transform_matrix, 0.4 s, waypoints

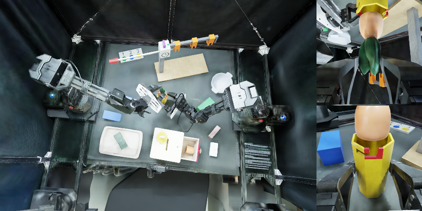R 50 20 68, 49 86 -12, 87 -49 2, 52. L 45 20 197, 59 -55 -59, 68 73 0, 30. Camera -275 21 1054, 27 2 -96, 7 -100 0
right matrix: 0.045 0.870 0.491 0.050 0.115 -0.492 0.863 0.020 0.992 0.018 -0.123 0.068; gripper: 0.052
left matrix: -0.433 0.682 0.590 0.045 0.403 0.732 -0.550 0.020 -0.807 -0.001 -0.591 0.197; gripper: 0.030

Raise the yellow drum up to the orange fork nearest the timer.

right matrix: 0.045 0.869 0.492 0.051 0.116 -0.494 0.862 0.019 0.992 0.018 -0.124 0.068; gripper: 0.011
left matrix: -0.427 0.682 0.594 0.047 0.426 0.731 -0.533 0.022 -0.798 0.025 -0.602 0.162; gripper: 0.000
